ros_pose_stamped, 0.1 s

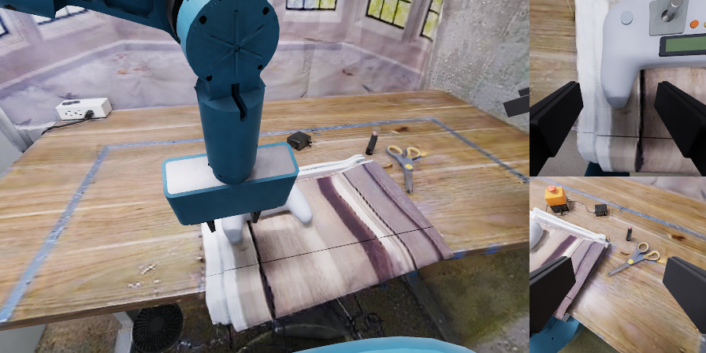R 354 -473 235, 65 36 -67, 48 -88 0, 72. L 333 -11 82, 37 3 -93, 9 -100 0, 60. Base. Head -10 39. Camera 58 -10 386, 76 -14 -63, -18 -98 0
right_pose: {position: {x: 0.3537, y: -0.4729, z: 0.2351}, orientation: {x: -0.885, y: -0.227, z: -0.395, w: 0.101}}
right_gripper: {position: 0.0720}
left_pose: {position: {x: 0.3327, y: -0.0107, z: 0.0821}, orientation: {x: -0.981, y: -0.042, z: -0.189, w: 0.008}}
left_gripper: {position: 0.0598}
base: {forward: 0.0000, left: 0.0000, turn_left: 0.000}
head: {pan: -0.180, tilt: 0.681}

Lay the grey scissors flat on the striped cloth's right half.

right_pose: {position: {x: 0.3537, y: -0.4730, z: 0.2351}, orientation: {x: -0.884, y: -0.227, z: -0.395, w: 0.101}}
left_pose: {position: {x: 0.3309, y: -0.0102, z: 0.0921}, orientation: {x: -0.981, y: -0.042, z: -0.189, w: 0.009}}
left_gripper: {position: 0.0604}
base: {forward: -0.0001, left: -0.0001, turn_left: 0.001}
head: {pan: -0.180, tilt: 0.679}
